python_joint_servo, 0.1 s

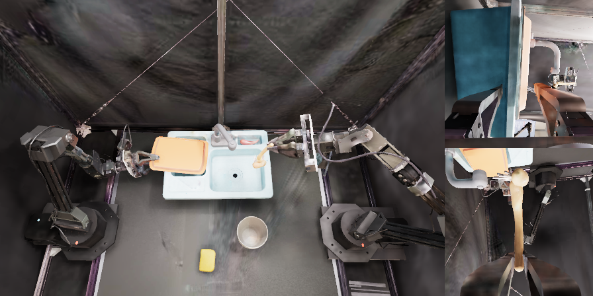R joints -44 -30 21 -131 -54 -49, 149 -132 412, 3 91 -41, -99 7 8, 8. L joints 82 24 62 74 -93 -100, 233 230 113, 16 -99 3, 6 4 100, 44. Camera -174 3 1055, 44 -1 -90, 1 -100 1
right.servo_j([-0.768, -0.529, 0.361, -2.280, -0.938, -0.859])
right.gripper.move(0.008)
left.servo_j([1.429, 0.415, 1.088, 1.291, -1.615, -1.749])
left.gripper.move(0.044)

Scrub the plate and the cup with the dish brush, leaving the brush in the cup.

right.gripper.move(0.000)
left.servo_j([1.428, 0.416, 1.086, 1.290, -1.633, -1.733])
left.gripper.move(0.046)
